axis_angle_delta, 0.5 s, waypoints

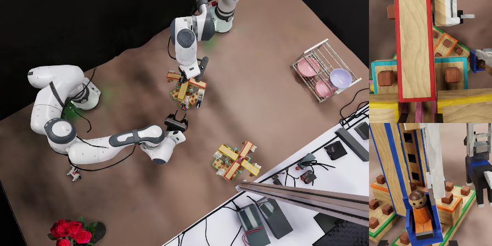R 421 -75 89, -54 71 -45, 82 57 -9, 51. L 312 29 284, 0 0 -100, 60 -80 0, 23. Camera 724 -233 1329, -19 12 -97, 53 85 0

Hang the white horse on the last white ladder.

right position: -0.2 -9.3 2.6; rotation: -0.85 0.36 -0.40 23.9; gripper: 8.8
left position: 0.0 0.0 0.0; rotation: -0.92 -0.21 0.34 0.1; gripper: 2.3
